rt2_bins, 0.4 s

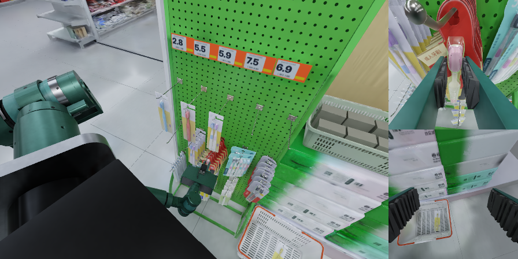R 553 -468 835, 74 0 -67, -2 -100 -2, 80. L 460 343 773, 88 33 -34, 34 -94 -5, 17. Base. Head 42 48. Camera 39 55 1601, 50 45 -74, 67 -74 1

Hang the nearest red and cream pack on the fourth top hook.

0 128 128 128 128 128 128 0 113 129 131 127 128 112 208 128 128 128 128 128
